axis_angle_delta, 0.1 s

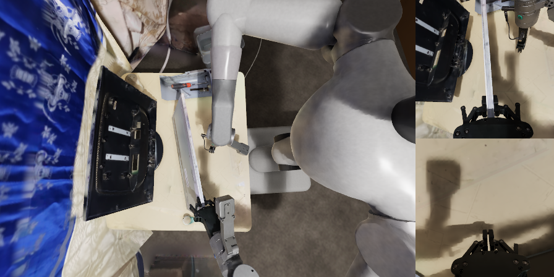R 323 -63 48, 7 -2 -100, 32 95 0, 3. L 384 157 242, 34 -63 -69, -93 -13 -34, 12. Camera 355 61 839, -1 -20 -98, -100 7 0

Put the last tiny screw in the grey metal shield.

right position: 0.8 -2.9 0.1; rotation: -0.33 -0.79 0.53 1.9; gripper: 0.0
left rotation: -0.47 0.34 -0.82 0.1; gripper: 0.0
